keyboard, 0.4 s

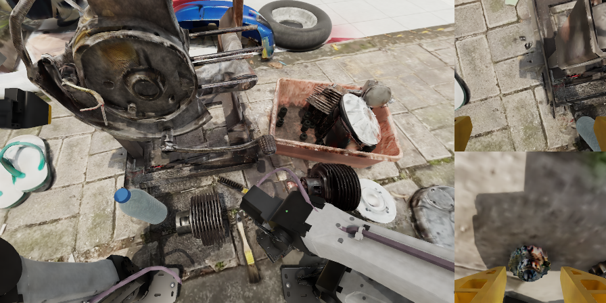R 133 548 40, 11 99 -7, 82 -5 58, 40. L -390 252 229, 2 88 48, 100 -2 -2, 94. Camera 565, -1 86 51, 100 1 0

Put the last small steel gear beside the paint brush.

R> r1 w1 x1
